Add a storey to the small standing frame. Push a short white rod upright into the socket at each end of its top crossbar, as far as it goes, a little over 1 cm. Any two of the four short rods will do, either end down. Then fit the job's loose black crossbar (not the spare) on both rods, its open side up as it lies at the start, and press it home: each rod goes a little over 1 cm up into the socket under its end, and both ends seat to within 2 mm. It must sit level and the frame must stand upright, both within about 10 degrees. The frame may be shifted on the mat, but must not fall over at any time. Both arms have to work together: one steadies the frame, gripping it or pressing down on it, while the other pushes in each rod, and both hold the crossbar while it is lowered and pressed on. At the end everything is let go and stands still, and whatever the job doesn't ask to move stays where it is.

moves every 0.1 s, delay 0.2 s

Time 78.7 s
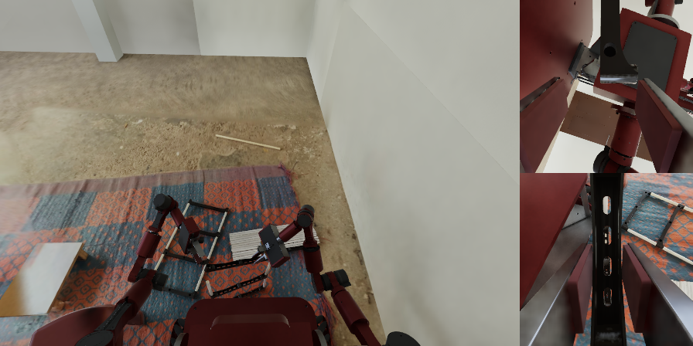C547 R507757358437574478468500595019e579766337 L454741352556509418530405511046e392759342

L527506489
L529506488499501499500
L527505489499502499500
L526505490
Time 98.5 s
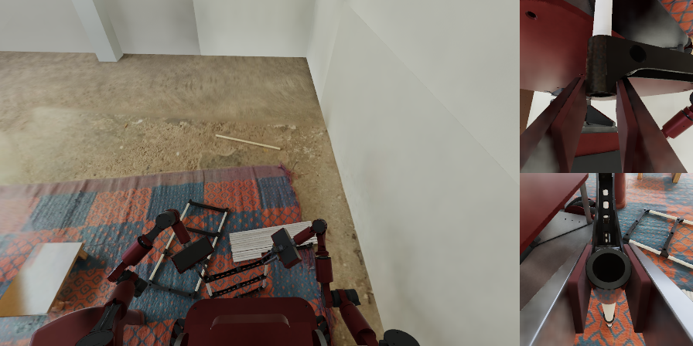C547 R518772363422555472467502594019e590780325 L457762340547563438578504563020e373754341

R501502500 L501503499
R500501500500499498490 L500504500500500498490
L500504500
R500501500500500498490 L499504500501500498490
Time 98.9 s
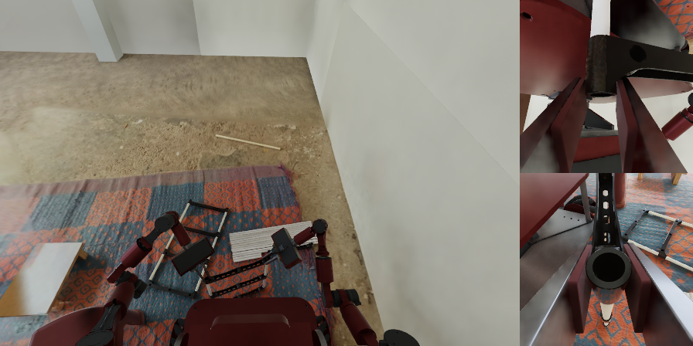C547 R519772363422556472466500594019e590780326 L458763340549563439577502564020e372755340

L499504500
R500501500501500498490 L499504500500500499490
hold
hold
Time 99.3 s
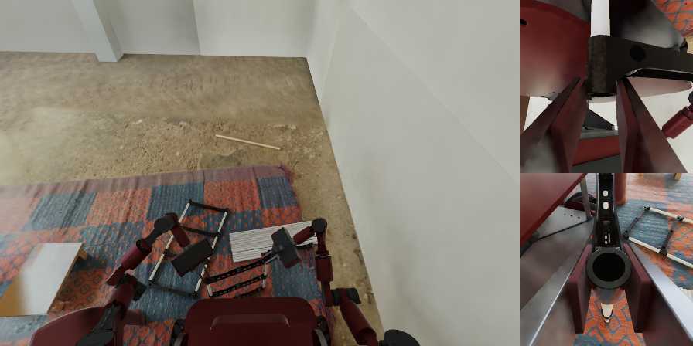C547 R519772363424558472466501594019e590779326 L458765340550562440577500563020e372757338

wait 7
R500501499
L500500499
R500501499
R500501499 L500500499
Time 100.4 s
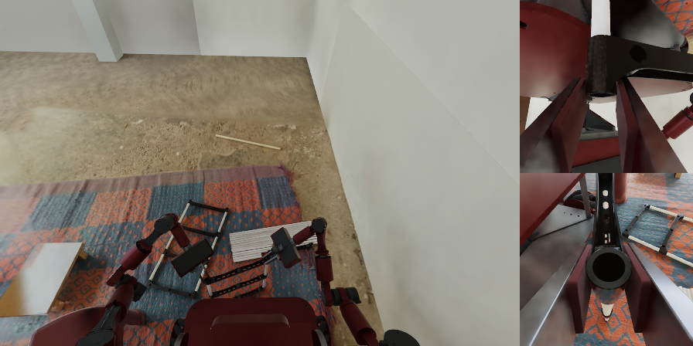C547 R519772363424559472466501594019e590779326 L458765340550562440577499563020e371757338

R501503499 L500501499
R500504499 L500503499
R500503500 L500503499
R501503500 L500503500
R500504500 L500503500
R500504500 L500503500
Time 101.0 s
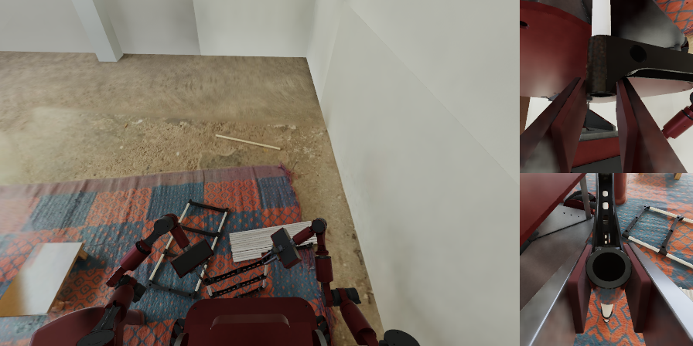C547 R518772363423558472466500594019e590779326 L458766339550562440577499563020e371758337

R500503499 L500502501
R500503499
R501503500
R500503500
R500503499
R500503499
R500502500
R501502500
R501503499
R500503499
R500503500
R500503500
R500503499
R501501499 L500500500
R501499499 L500498500
R500499499 L500497500
R500499500 L500497500
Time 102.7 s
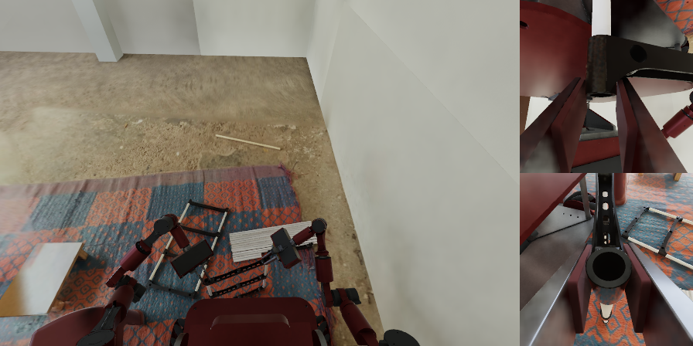C547 R518772363423558472466500594019e590779326 L458766339550562440577499563020e371758337

hold
hold
R501501499500500500523 L500500500500501500523
R501501499500500500523 L500500500500501500523
R500501500500500500510 L500500500500500500510
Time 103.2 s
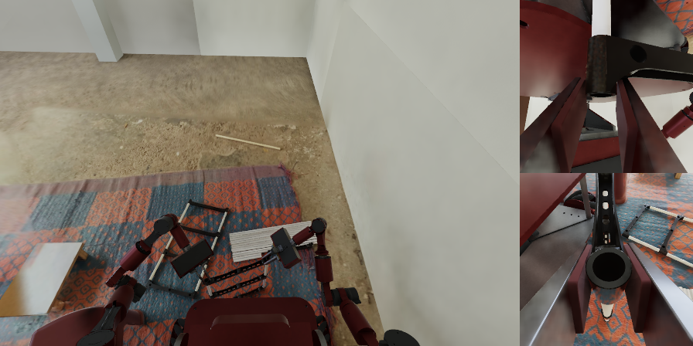C547 R518773363424559472466501594031e590779326 L457766339550562440577500564031e371758337

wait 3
R502499501 L499498500
R504498501 L499495501
R508495502 L497491504
R511493504 L496488505
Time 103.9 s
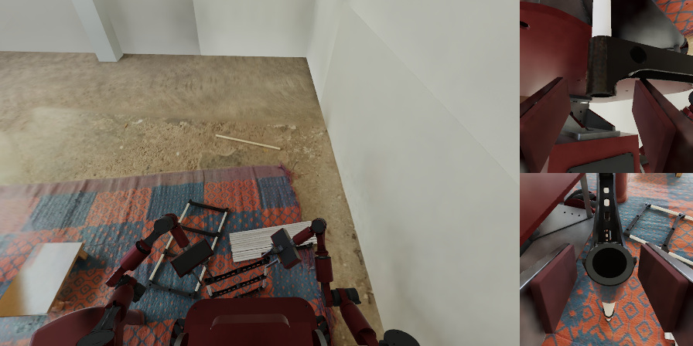C547 R519773363424559472466502594042e591779327 L457765339550562440577499563042e371757338

R518488507 L491483511
R524483509 L487478517
R525483510 L486478518
R524484509 L486480517
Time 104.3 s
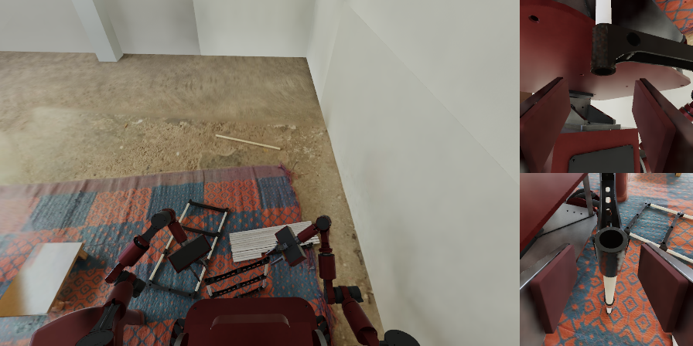C547 R527768365424559472466502594042e594777330 L454758344550562439578500563042e371752341

R517487507 L490485512
R511491505 L494490508
R506496502 L497495504
L499499501
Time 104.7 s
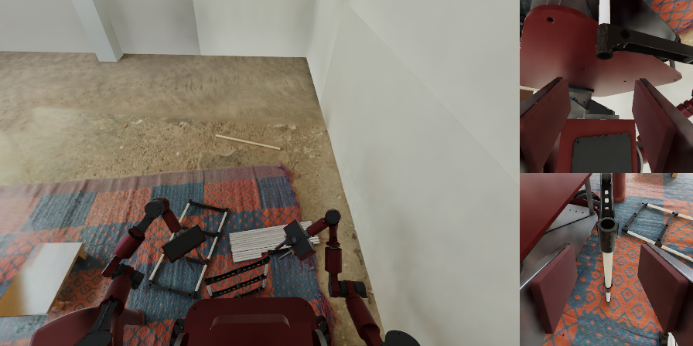C547 R534763368424559472466502594042e598773334 L449751349550562439577500563042e370746344

hold
hold
hold
hold
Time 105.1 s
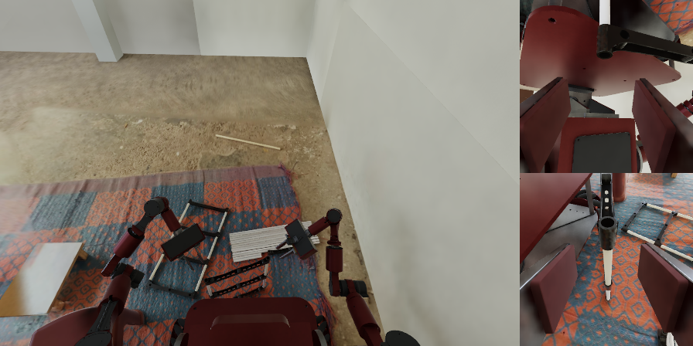C547 R535762368424559472466502594042e598773334 L449751350550562439577500563042e369745344

hold
hold
hold
hold
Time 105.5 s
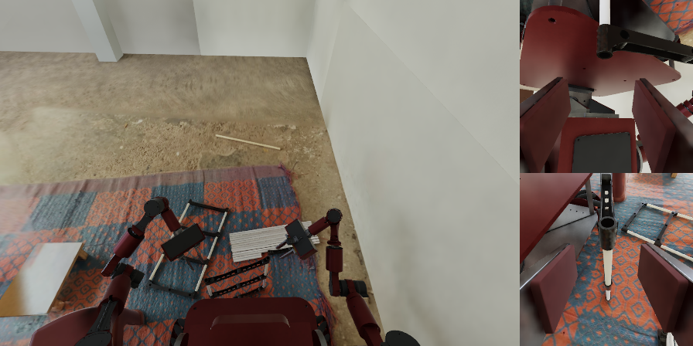C547 R535762368424559472466502594042e598773334 L449751350550562439577500563042e369745344

hold
hold
hold
hold
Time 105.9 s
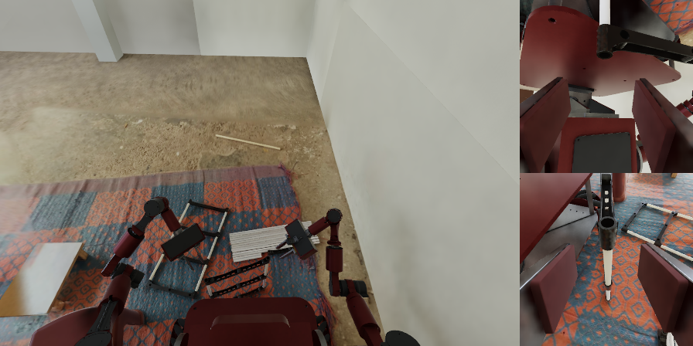C547 R535762368424559472466502594042e598773334 L449751350550562439577500563042e369745344

done
